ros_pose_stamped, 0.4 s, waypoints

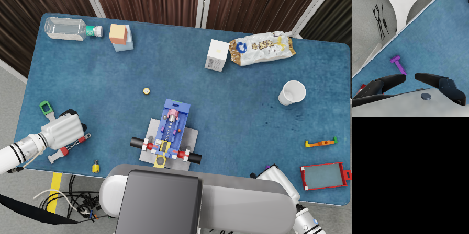R 245 -266 140, 14 7 -99, 64 76 14, 13, tips -10 81 127, -8 119 132, -15 88 81, -33 87 76, -52 92 73. L 340 337 95, 35 25 -91, 47 -88 -6, 30, tips -7 72 138, -6 124 144, 6 89 89, 23 90 84, 42 97 82. Camera 197 -20 1105, 21 3 -98, 13 -99 0
right_pose: {position: {x: 0.2446, y: -0.2664, z: 0.1405}, orientation: {x: 0.342, y: 0.936, z: 0.056, w: 0.053}}
right_gripper: {position: 0.0129}
right_thumb: {thumb_x: -0.0098, thumb_y: 0.0810, thumb_z: 0.1270}
right_index: {index_x: -0.0080, index_y: 0.1185, index_z: 0.1324}
right_middle: {middle_x: -0.0150, middle_y: 0.0880, middle_z: 0.0808}
right_ring: {ring_x: -0.0328, ring_y: 0.0873, ring_z: 0.0758}
right_little: {little_x: -0.0519, little_y: 0.0923, little_z: 0.0728}
left_pose: {position: {x: 0.3403, y: 0.3367, z: 0.0950}, orientation: {x: -0.948, y: -0.233, z: -0.202, w: 0.081}}
left_gripper: {position: 0.0297}
left_thumb: {thumb_x: -0.0071, thumb_y: 0.0718, thumb_z: 0.1375}
left_index: {index_x: -0.0056, index_y: 0.1241, index_z: 0.1443}
left_middle: {middle_x: 0.0056, middle_y: 0.0889, middle_z: 0.0888}
left_ring: {ring_x: 0.0234, ring_y: 0.0899, ring_z: 0.0841}
left_little: {little_x: 0.0419, little_y: 0.0968, little_z: 0.0817}

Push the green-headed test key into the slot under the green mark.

right_pose: {position: {x: 0.2642, y: -0.3168, z: 0.1403}, orientation: {x: 0.388, y: 0.919, z: 0.044, w: 0.048}}
right_gripper: {position: 0.0222}
right_thumb: {thumb_x: -0.0098, thumb_y: 0.0804, thumb_z: 0.1272}
right_index: {index_x: -0.0080, index_y: 0.1191, index_z: 0.1326}
right_ring: {ring_x: -0.0328, ring_y: 0.0873, ring_z: 0.0759}
left_pose: {position: {x: 0.3410, y: 0.3782, z: 0.0747}, orientation: {x: -0.924, y: -0.282, z: -0.243, w: 0.086}}
left_gripper: {position: 0.0363}
left_thumb: {thumb_x: -0.0071, thumb_y: 0.0726, thumb_z: 0.1373}
left_index: {index_x: -0.0056, index_y: 0.1233, index_z: 0.1440}
